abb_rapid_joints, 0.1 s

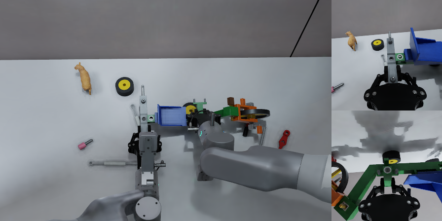R joints 84 19 -105 -85 -54 -2 58, 572 -12 92, 70 8 -71, -6 100 4, 16. L joints -50 38 95 -98 -66 -15 70, 529 143 65, 96 8 -27, 7 -100 -5, 20. Camera 110 81 1052, 44 0 -90, 1 -100 0
T_ROB_R: MoveAbsJ [83.9,19.1,-105.3,-85.4,-54.0,-1.8,57.9], vmax, fine, tool0;
T_ROB_R: g_MoveTo 16.0;
T_ROB_L: MoveAbsJ [-49.8,37.5,94.8,-98.0,-65.9,-14.8,69.8], vmax, fine, tool0;
T_ROB_L: g_MoveTo 19.8;

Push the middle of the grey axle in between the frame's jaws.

T_ROB_R: g_MoveTo 0.0;
T_ROB_L: MoveAbsJ [-49.7,36.8,94.7,-97.7,-65.8,-14.8,69.9], vmax, fine, tool0;
T_ROB_L: g_MoveTo 0.0;
